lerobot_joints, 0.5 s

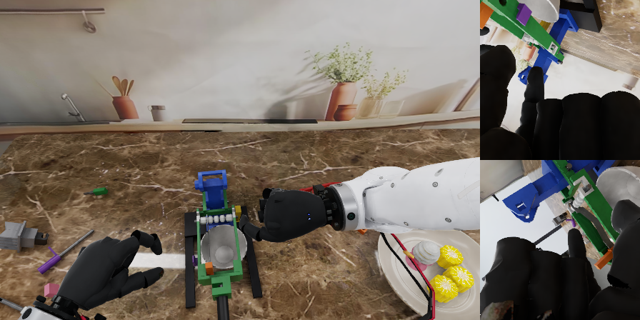R joints 0 -65 -59 -69 -52 19 -73, 451 -47 147, 13 48 -87, 8 -88 -47, 41, tips -4 -122 203, 10 -171 195, -25 -133 94, -8 -135 88, 8 -125 80. L joints 118 -50 -74 -115 37 2 20, 362 130 157, 24 -92 -32, 97 23 6, 20, tips -5 135 198, 3 158 188, -23 131 94, -13 128 84, 4 124 76. Camera 160 -10 625, 69 0 -73, 0 -100 0
{"right_j1.pos": -0.2, "right_j2.pos": -64.6, "right_j3.pos": -59.4, "right_j4.pos": -69.0, "right_j5.pos": -52.4, "right_j6.pos": 18.7, "right_j7.pos": -73.2, "right_grip.pos": 41, "right_thumb_x.pos": -3.8, "right_thumb_y.pos": -121.7, "right_thumb_z.pos": 203.1, "right_index_x.pos": 10.0, "right_index_y.pos": -170.7, "right_index_z.pos": 194.9, "right_middle_x.pos": -25.5, "right_middle_y.pos": -133.3, "right_middle_z.pos": 93.9, "right_ring_x.pos": -7.9, "right_ring_y.pos": -135.4, "right_ring_z.pos": 87.9, "right_little_x.pos": 8.2, "right_little_y.pos": -124.8, "right_little_z.pos": 79.8, "left_j1.pos": 118.4, "left_j2.pos": -49.8, "left_j3.pos": -74.0, "left_j4.pos": -115.2, "left_j5.pos": 37.2, "left_j6.pos": 2.1, "left_j7.pos": 20.0, "left_grip.pos": 21, "left_thumb_x.pos": -5.2, "left_thumb_y.pos": 134.6, "left_thumb_z.pos": 197.6, "left_index_x.pos": 3.4, "left_index_y.pos": 158.2, "left_index_z.pos": 188.0, "left_middle_x.pos": -22.7, "left_middle_y.pos": 130.7, "left_middle_z.pos": 94.1, "left_ring_x.pos": -13.1, "left_ring_y.pos": 128.4, "left_ring_z.pos": 84.4, "left_little_x.pos": 4.4, "left_little_y.pos": 123.6, "left_little_z.pos": 75.9}

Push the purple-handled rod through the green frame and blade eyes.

{"right_j1.pos": 2.0, "right_j2.pos": -59.6, "right_j3.pos": -56.4, "right_j4.pos": -79.3, "right_j5.pos": -49.5, "right_j6.pos": 15.8, "right_j7.pos": -65.1, "right_grip.pos": 43, "right_thumb_x.pos": -3.3, "right_thumb_y.pos": -121.9, "right_thumb_z.pos": 202.9, "right_index_x.pos": 10.2, "right_index_y.pos": -170.4, "right_index_z.pos": 194.7, "right_middle_x.pos": -25.5, "right_middle_y.pos": -133.3, "right_middle_z.pos": 93.9, "right_ring_x.pos": -7.9, "right_ring_y.pos": -135.4, "right_ring_z.pos": 87.9, "right_little_x.pos": 8.3, "right_little_y.pos": -124.7, "right_little_z.pos": 79.9, "left_j1.pos": 124.3, "left_j2.pos": -47.1, "left_j3.pos": -81.5, "left_j4.pos": -118.1, "left_j5.pos": 34.3, "left_j6.pos": 9.1, "left_j7.pos": 18.2, "left_grip.pos": 29, "left_thumb_x.pos": -6.5, "left_thumb_y.pos": 133.3, "left_thumb_z.pos": 198.2, "left_index_x.pos": 2.7, "left_index_y.pos": 159.7, "left_index_z.pos": 188.9, "left_middle_x.pos": -22.8, "left_middle_y.pos": 130.7, "left_middle_z.pos": 94.1, "left_ring_x.pos": -13.1, "left_ring_y.pos": 128.4, "left_ring_z.pos": 84.4, "left_little_x.pos": 4.4, "left_little_y.pos": 123.7, "left_little_z.pos": 75.9}
